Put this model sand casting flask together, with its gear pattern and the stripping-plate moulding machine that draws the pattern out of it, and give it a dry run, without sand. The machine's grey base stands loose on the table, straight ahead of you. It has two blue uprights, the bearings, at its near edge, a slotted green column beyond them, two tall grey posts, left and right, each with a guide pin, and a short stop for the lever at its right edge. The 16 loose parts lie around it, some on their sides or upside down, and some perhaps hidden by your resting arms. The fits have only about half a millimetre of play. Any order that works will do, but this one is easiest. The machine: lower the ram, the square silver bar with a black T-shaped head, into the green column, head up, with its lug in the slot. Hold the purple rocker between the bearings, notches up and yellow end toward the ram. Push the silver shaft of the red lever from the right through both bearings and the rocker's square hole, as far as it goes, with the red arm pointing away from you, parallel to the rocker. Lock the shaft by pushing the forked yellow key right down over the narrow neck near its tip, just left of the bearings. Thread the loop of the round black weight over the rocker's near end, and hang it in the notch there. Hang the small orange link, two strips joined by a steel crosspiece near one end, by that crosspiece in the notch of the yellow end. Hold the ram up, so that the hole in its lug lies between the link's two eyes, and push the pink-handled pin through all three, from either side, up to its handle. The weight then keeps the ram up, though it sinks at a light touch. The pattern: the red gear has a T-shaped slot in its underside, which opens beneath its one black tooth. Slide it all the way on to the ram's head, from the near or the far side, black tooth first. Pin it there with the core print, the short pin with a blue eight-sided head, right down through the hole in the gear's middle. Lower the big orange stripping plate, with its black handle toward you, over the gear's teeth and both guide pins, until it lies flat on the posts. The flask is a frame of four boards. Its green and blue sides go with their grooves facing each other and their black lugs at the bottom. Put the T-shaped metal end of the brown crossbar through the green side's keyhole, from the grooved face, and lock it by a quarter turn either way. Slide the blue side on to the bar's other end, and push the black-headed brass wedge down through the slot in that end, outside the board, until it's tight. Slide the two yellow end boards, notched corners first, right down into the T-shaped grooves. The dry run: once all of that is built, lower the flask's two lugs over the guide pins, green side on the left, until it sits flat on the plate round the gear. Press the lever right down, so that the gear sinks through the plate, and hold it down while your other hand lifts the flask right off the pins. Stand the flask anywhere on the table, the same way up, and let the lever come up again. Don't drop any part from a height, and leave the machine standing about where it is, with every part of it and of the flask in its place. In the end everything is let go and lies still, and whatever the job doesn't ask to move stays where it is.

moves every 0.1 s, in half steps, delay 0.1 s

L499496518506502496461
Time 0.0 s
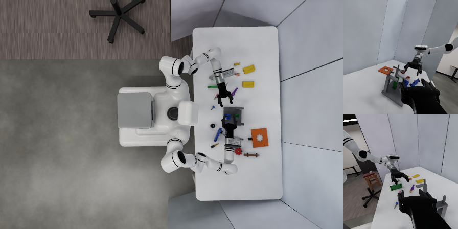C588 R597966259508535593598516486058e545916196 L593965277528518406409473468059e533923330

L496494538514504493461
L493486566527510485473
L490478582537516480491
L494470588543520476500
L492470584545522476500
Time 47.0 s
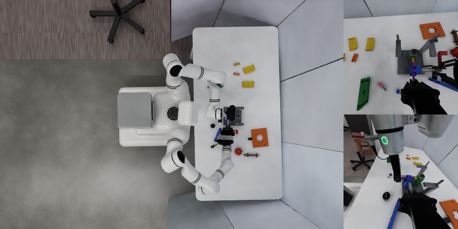C588 R599984244517569571598479496013e553891163 L589991260527596500498501400006e564896311

R502500506
R501500512
R499500514
R499500512
R500500500
R500500500
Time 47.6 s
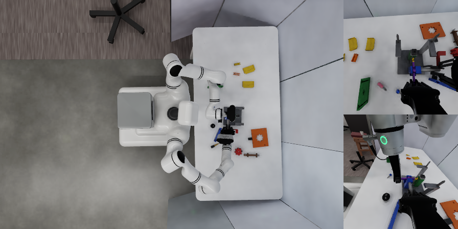C588 R599985245518569570598479496013e553891164 L589991260527596500498501400006e564896311

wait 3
R500500504
R500500508
R500500510
R500500500
R500500500
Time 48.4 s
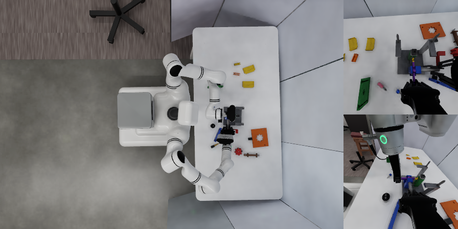C588 R599985245518569570598479496013e553891164 L589991260527596500498501400006e564896311

hold
hold
hold
L500500500500500500514
L500500500500500500509
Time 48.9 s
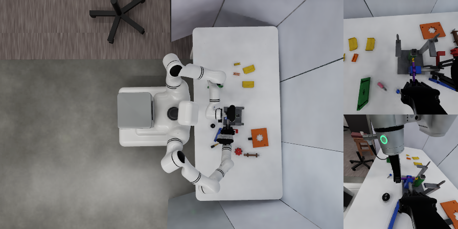C588 R599985245518569570598479496013e553891164 L589991260527596500498501400007e564896311

L500500500500500500506
hold
hold
hold
R500498500498502500490
R498496502494502500490
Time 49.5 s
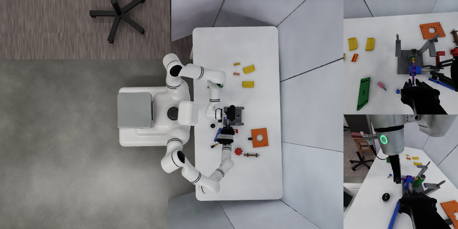C588 R599985246518569570598480495013e553891164 L589991260527596500498501400014e564896311

hold
hold
R500498504
R500498510 Le508486498
R500498508 Le508484496
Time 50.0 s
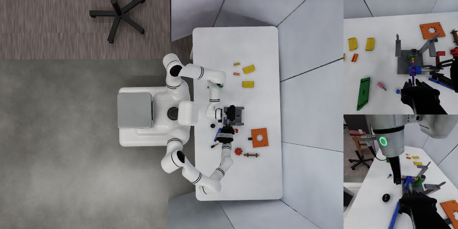C588 R599985246518571568598479495013e554889164 L588991260527596500498500400014e564896311

R500498510 L504498500
R499500512e496510502
R501500514e496512504
R499500514
R499500512
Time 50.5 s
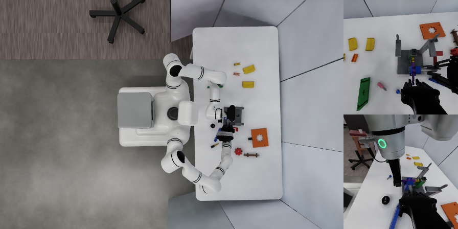C588 R599985249518571568598479496013e554890165 L589991260527596500498501400014e565894310

R500500508 Le508484496
R500500508 Le508484496
R500500508
R500500506
R500498504
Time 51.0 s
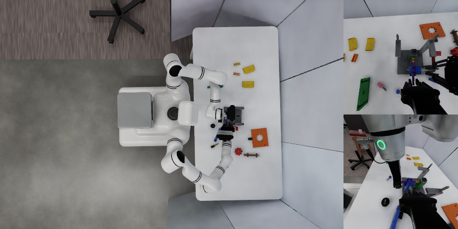C588 R599985250518571568598479496013e555890166 L589991260527596500497500400014e566893310

R500498504
R500500504
R500500504
R500498504
R500498504
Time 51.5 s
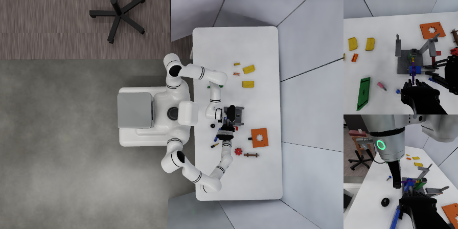C588 R599985250518571568598479496013e555890166 L589991260527596500498501400014e566892310

R500500504
R500500504502500500514
R500498504502500500509
R498500504500502502506
R498502500
R500502496
R500502496
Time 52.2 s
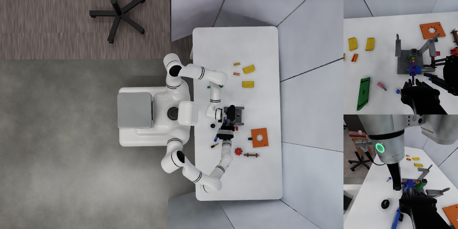C588 R599984251518570569598480495022e555890166 L589991260527596500498501400014e566892310

R497486488 L498482500
R493470482 L494464500
R493464470504506500500 L494448504494500500500
R494460460508514502500 L493442512490500502500
R493472432520530507500 L501452532474496505500
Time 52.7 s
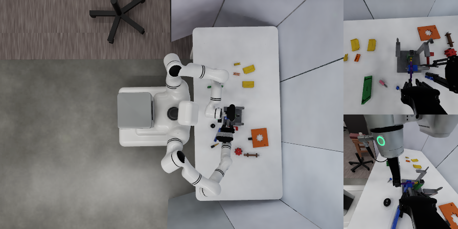C588 R597978247520569570598480492022e551888161 L587983260527596497497497400014e567889316

R496482412532542509500 L502464546460492508500
R486508405535544518500 L509476562456478508500
R488516421537540518500 L511482559454470508500e422528663
R492518464529528513500e433560517 L507488558453460512500e401534642
R494520492522516509500e465548524 L505494558453454516500
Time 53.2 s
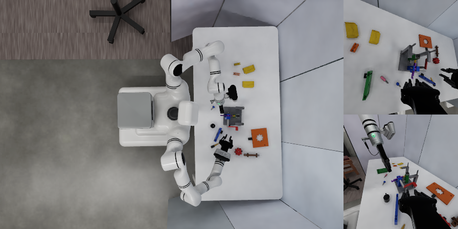C588 R598976227539551576590494458022e529897152 L587974270523590464513461409014e558889349

R494510508512506503500 L503496556455452520500
R498502508 L505496556455450522500
R500496508 L508498554459452524500
R502498504 L508502554463454524500
L510500548465456524500e427518523
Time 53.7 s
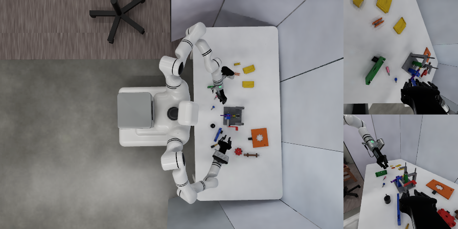C588 R597978227542547578588499453022e524902154 L588973282528576441555437445014e535892370

L508502548467456529500e425530511
L504504550462452534500
L504506554460448538500
L507508558462444542500
L507508558462444544500
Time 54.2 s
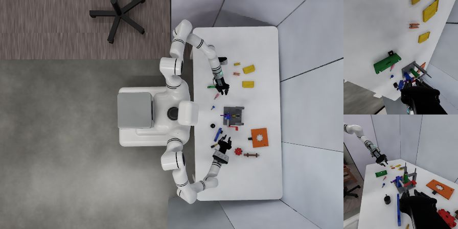C588 R597977227542547578588500453022e524902154 L592973297537563431587451503014e517897373

L509510560464442544500
L511512563468440547500
L513514563474440543500
L517516569480440539500
L513520567486440535500
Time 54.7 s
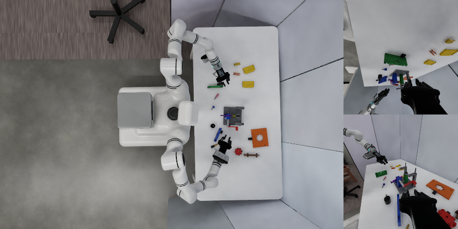C588 R597977227542547578588500453022e524902154 L596976313549562438580497560014e512896374

L517520563491440532500
L517522561495442524500
L521518559501444516500
L522518555504444508500
L528514555508446502500
